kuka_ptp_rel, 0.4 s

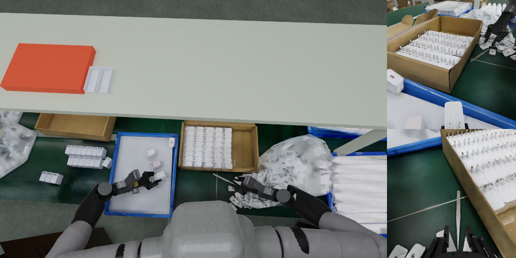R joints -40 75 -18 -113 32 -10 15, 245 -179 53, 40 69 -60, 87 -50 0, 27. L joints 9 69 33 -93 -36 -18 -44, 306 210 68, 26 -82 -50, -95 -30 0, 28. Camera 79 30 1228, 38 -2 -93, -9 -100 -1

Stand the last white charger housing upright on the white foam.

R: PTP_REL {A1 0.29, A2 -2.81, A3 0.13, A4 1.44, A5 -0.96, A6 0.20, A7 0.88}
R: GRIP(26.2)
L: PTP_REL {A1 -0.62, A2 -2.09, A3 0.55, A4 2.24, A5 1.39, A6 -0.67, A7 -0.53}
L: GRIP(0.0)
